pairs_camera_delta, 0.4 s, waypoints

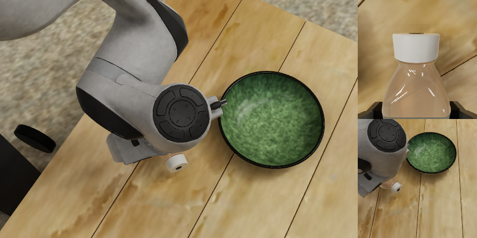R -30 22 785, -12 10 99, -91 38 -15, 56. Camera 791, 0 -40 -92

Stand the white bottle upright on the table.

position x=-12 y=-2 z=-61 rotation rx=-5.1 ry=+11.2 rz=-21.2 grip=-4
